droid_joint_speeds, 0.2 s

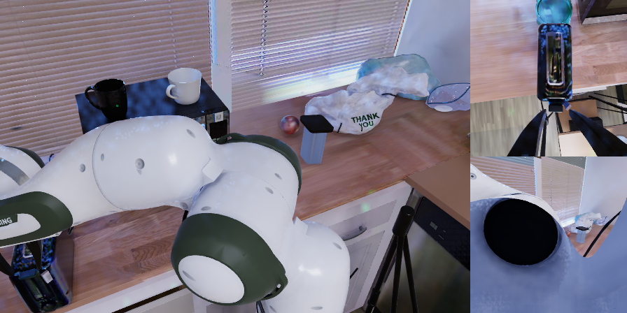R joints 28 -1 17 -114 -2 114 99, 404 381 193, 0 0 -100, -14 -99 0, 49. Camera -191 181 848, 71 -34 -62, -43 -90 0

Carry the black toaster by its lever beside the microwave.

[0.00, 0.02, 0.00, -0.03, -0.01, 0.05, 0.01, 0.42]
